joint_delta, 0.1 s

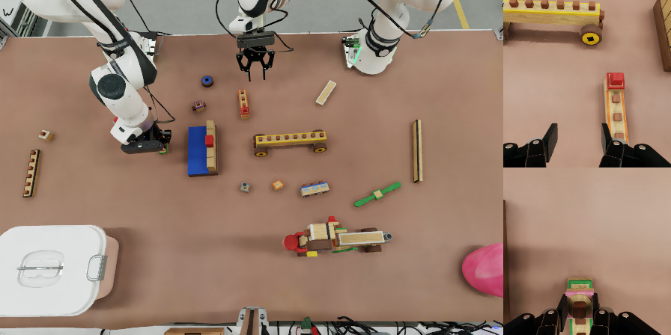R joints -4 12 27 -147 -13 158 28, 407 -338 45, 0 -1 -100, 12 -99 1, 31. L joints -31 23 -55 -130 62 121 -135, 155 31 116, 50 6 -86, 11 -99 -1, 53. Camera 830 28 933, -35 -2 -94, 0 100 -2

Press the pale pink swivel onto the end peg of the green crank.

R503504497504498500502470 L500500500500500500500499
